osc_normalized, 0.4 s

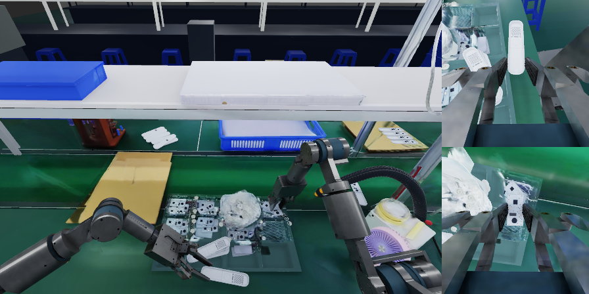R 538 -217 102, 23 2 -97, 15 -99 1, 29. L 317 45 80, -11 -64 -76, -99 17 0, 35. Base. Camera 49 2 797, 78 0 -63, 0 -100 0

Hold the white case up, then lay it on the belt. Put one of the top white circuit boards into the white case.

[-0.066, 0.015, 0.012, 0.006, -0.001, 0.129, 0.62, 0.128, -0.091, 0.035, -0.007, -0.001, -0.032, 0.68, 0.000, 0.000, 0.000]
